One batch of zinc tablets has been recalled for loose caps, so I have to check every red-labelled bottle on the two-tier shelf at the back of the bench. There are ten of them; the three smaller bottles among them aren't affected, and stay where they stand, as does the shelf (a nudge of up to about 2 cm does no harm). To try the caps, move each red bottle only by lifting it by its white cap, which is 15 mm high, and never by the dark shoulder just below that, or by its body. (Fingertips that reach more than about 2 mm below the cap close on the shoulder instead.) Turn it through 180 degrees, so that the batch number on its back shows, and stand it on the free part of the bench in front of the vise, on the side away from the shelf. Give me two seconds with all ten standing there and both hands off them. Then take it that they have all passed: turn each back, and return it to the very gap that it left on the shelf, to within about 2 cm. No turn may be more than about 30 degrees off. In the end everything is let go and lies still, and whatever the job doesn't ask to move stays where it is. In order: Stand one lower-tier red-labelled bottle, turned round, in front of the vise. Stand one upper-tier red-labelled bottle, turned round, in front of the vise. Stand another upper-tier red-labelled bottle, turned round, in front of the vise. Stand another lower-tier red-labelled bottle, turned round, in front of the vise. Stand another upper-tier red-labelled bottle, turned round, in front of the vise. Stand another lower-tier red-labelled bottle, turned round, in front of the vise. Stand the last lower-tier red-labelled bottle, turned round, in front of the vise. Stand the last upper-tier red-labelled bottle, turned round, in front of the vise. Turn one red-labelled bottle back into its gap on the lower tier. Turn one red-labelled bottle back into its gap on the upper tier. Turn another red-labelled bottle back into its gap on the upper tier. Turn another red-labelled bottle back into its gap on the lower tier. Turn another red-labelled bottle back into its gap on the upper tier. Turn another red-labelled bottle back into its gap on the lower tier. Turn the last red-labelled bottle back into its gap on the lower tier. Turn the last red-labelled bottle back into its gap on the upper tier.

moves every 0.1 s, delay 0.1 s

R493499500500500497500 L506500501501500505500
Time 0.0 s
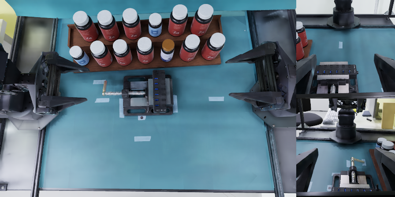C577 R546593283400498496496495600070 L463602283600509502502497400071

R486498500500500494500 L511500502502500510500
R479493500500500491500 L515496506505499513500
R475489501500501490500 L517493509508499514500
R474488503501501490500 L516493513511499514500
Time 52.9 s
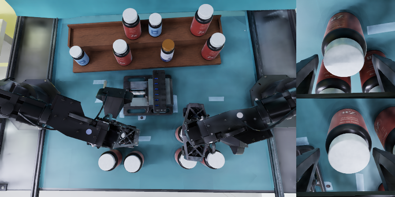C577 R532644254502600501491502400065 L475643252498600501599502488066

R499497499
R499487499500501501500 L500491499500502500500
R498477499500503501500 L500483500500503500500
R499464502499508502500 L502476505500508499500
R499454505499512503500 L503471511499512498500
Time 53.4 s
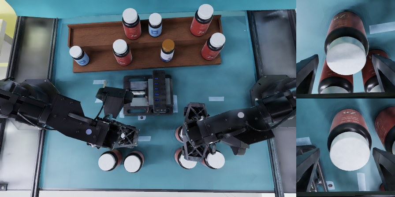C577 R532639254504600502488503401065 L474641253496600502599504483066

R500452514499514503500 L503473520499513498500
R501456521499514502500 L503477525499513498500
R500469519499510502500 L503484518499508498500
R501475523499510502500 L503487519499508497500
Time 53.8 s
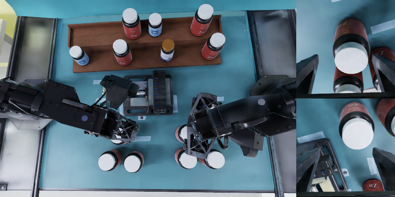C577 R533627260504600502473503404065 L474635260495600501595505469066

R503476528499512502500 L502488521499511497500
R502480524499510502500 L501489518500508498500
R502485528499510502500 L500493521500508499500
R504490532499511502500 L499494523500511499500
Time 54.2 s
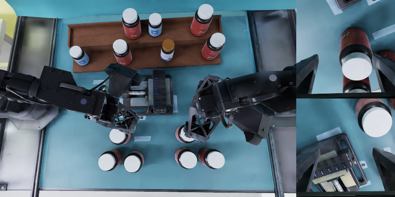C577 R534622268503600501463502407065 L475633266496600501590504458066

R503493527500510502500 L500494520500508498500
R506497531500511501500 L499495522500508498500
R508498534500512500500 L499496524500512499500
R506498527500510500500 L499497519500508499500
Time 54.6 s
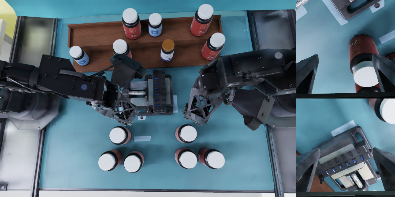C577 R535620279502600501451502413065 L475633274497600501584503446066

R506499530500511501500 L499497522500508499500
R507499533500512501500 L498496524500512499500
R508499539500514501500 L499495530500513498500
R509498543500516500500 L498496532500513498500
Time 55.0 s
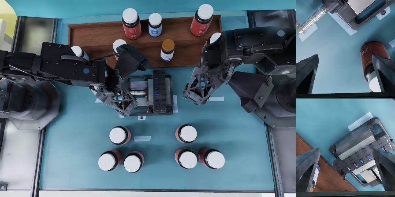C577 R537620290502600501440502420065 L475633282497600500576503435066

R509499542500516500500 L498496532500513499500
R509499541500515500500 L499496531500513499500
R509499541500515501500 L500495531500513498500
R509499541500515501500 L501496531500514498500
